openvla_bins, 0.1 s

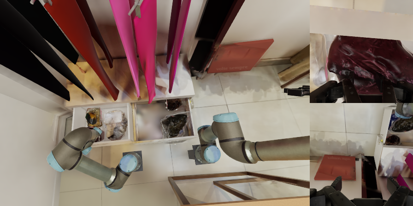R 660 -67 721, -4 -17 98, -99 14 -2, 88. L -660 306 1473, -5 3 100, -99 15 -5, 46. Camera 1764, 0 -32 -95

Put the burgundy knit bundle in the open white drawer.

128 128 128 128 128 128 255 128 129 129 128 128 128 134
